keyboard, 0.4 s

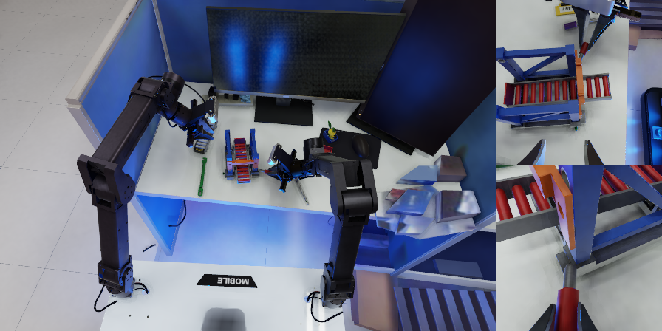R 105 888 569, -75 61 25, 32 1 95, 14. L -97 702 587, 69 73 4, 1 4 -100, 24. Camera 946, 2 83 56, 100 -3 0

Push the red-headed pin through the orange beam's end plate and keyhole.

R> a34 r38 s43 k1 e22 j6 x14
